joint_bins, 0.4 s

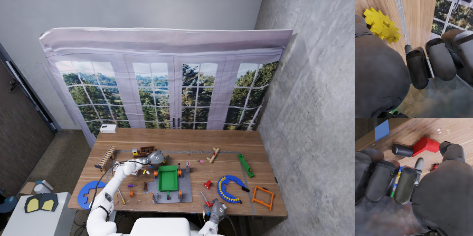R joints -102 -16 -18 -141 -43 -56 -18, 324 -246 34, 36 23 -90, -39 92 8, 37, tips -74 -138 227, -72 -184 229, -35 -148 128, -15 -150 123, 1 -156 117. L joints 18 33 48 -61 105 -24 39, 665 90 56, 69 -6 -72, 38 -82 42, 80, tips -67 126 221, -69 220 221, -27 155 120, -5 155 118, 13 161 109. Camera -129 -55 1312, 70 1 -71, 1 -100 -1

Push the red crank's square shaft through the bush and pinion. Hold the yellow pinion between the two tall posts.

132 130 127 136 130 129 127 105 128 128 128 128 128 128 128 128 128 128 128 128 128 128 128 119 117 135 154 134 131 142 220 128 128 128 128 128 128 128 128 128 128 128 128 128 128 128
